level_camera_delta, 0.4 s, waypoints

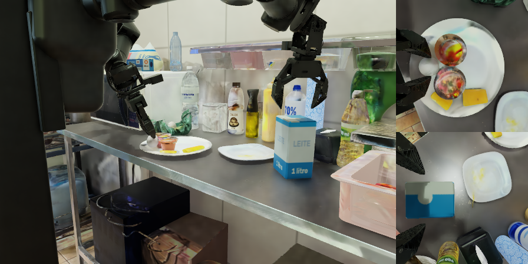R 291 143 866, -2 99 17, 99 0 10, 94. L -177 260 1087, 34 93 16, 43 0 -90, 40. Camera 327, 0 22 98, 100 0 0

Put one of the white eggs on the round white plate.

R500501500500499500499 L500510500499498501513
